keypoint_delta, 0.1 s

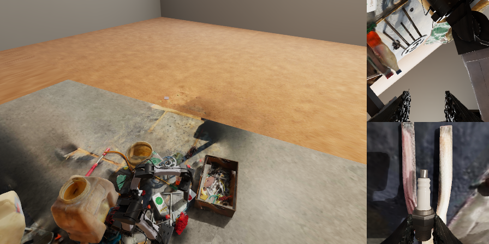R -397 1514 685, 0 99 -12, 100 -1 -9, 19. L -325 1246 549, 8 34 94, -70 -65 30, 33. Camera 1572, 0 64 77, 100 0 0

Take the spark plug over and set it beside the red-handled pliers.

R505520504517498492479499496 L500500500497498501503503499
